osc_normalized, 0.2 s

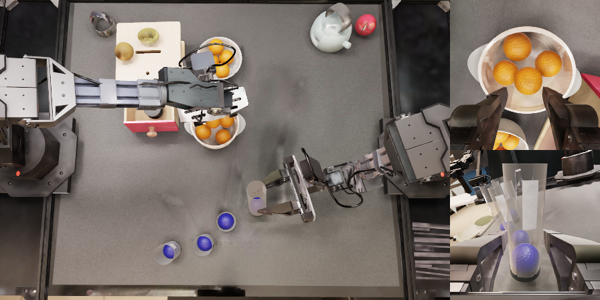R -113 -70 78, -26 96 -6, 93 24 -28, 42. L 92 35 63, 16 3 -99, -25 97 -1, 45. Camera -155 9 943, 18 0 -98, 0 -100 0

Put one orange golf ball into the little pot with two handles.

[-0.010, -0.002, -0.013, 0.069, -0.222, 0.018, 1.00, -0.001, -0.001, 0.043, 0.000, 0.000, 0.005, -0.42]
